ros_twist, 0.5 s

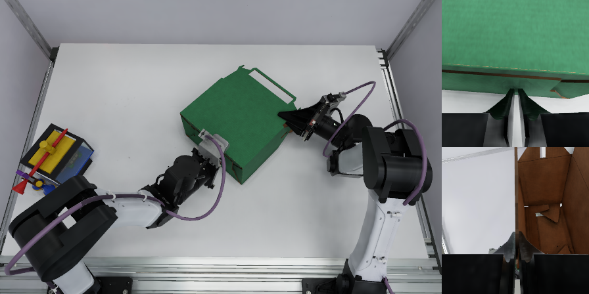R 439 -178 116, 58 82 1, -14 11 -98, 3. L 326 -1 51, 72 -58 -39, -63 -78 0, 0. Camera 1 -7 860, 42 0 -91, 1 -100 0

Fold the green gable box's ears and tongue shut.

right_twist: {linear: {x: -0.001, y: 0.000, z: 0.000}, angular: {x: -0.01, y: 0.00, z: -0.02}}
right_gripper: {position: 0.000}
left_twist: {linear: {x: 0.009, y: -0.008, z: -0.001}, angular: {x: 0.00, y: 0.01, z: 0.00}}
left_gripper: {position: 0.000}
